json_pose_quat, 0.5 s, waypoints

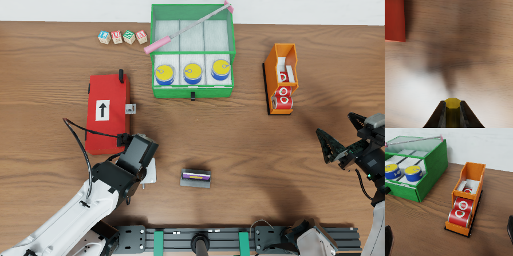R 268 -317 236, 86 42 -28, 44 -90 1, 94. L 198 169 50, 30 -1 -95, 8 -100 4, 13. Camera 72 39 785, 32 -2 -95, 0 -100 3
{"right": {"position": [0.268, -0.317, 0.236], "rotation": [0.132, -0.778, -0.181, -0.586], "gripper": 0.094}, "left": {"position": [0.198, 0.169, 0.050], "rotation": [0.012, 0.987, 0.043, 0.152], "gripper": 0.013}}

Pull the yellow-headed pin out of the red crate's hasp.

{"right": {"rotation": [0.131, -0.779, -0.181, -0.586], "gripper": 0.093}, "left": {"position": [0.198, 0.168, 0.015], "rotation": [-0.012, 0.994, 0.039, 0.105], "gripper": 0.000}}
